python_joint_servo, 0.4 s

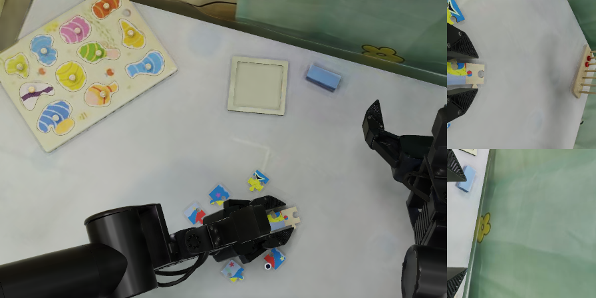R joints 11 -8 3 -100 -4 28 6, 477 -220 157, 80 12 -59, 16 -99 0, 103. L joints -7 22 -66 -72 13 5 1, 256 -73 20, 39 -64 -67, -85 -52 0, 40. Camera 168 13 1033, 18 4 -98, 24 -97 0
right.servo_j([0.184, -0.144, 0.059, -1.741, -0.068, 0.493, 0.106])
right.gripper.move(0.103)
left.servo_j([-0.126, 0.376, -1.144, -1.256, 0.233, 0.084, 0.011])
left.gripper.move(0.040)

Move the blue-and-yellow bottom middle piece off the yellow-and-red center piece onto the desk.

left.servo_j([-0.126, 0.373, -1.144, -1.250, 0.233, 0.080, 0.011])
left.gripper.move(0.012)
